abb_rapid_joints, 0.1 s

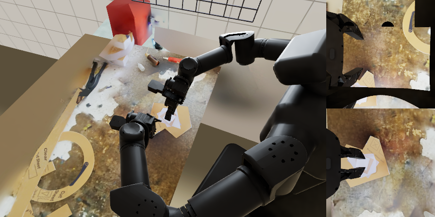R joints -69 -11 85 -70 -140 38 -71, 446 46 31, 9 3 -100, 22 -98 -1, 34. L joints -78 67 -91 -105 160 27 74, 419 277 79, 0 1 -100, 35 -94 -1, 108. Camera 106 524 942, 36 -44 -82, -78 -63 0
T_ROB_R: MoveAbsJ [-68.8,-11.1,85.3,-70.1,-140.4,37.8,-70.6], vmax, fine, tool0;
T_ROB_R: g_MoveTo 34.0;
T_ROB_L: MoveAbsJ [-78.3,66.8,-91.0,-105.0,159.6,27.2,74.2], vmax, fine, tool0;
T_ROB_L: g_MoveTo 107.8;

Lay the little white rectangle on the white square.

T_ROB_R: MoveAbsJ [-69.2,-11.0,85.6,-70.1,-140.4,37.6,-70.6], vmax, fine, tool0;
T_ROB_R: g_MoveTo 19.1;
T_ROB_L: MoveAbsJ [-78.3,66.7,-91.0,-105.1,159.7,27.3,74.1], vmax, fine, tool0;
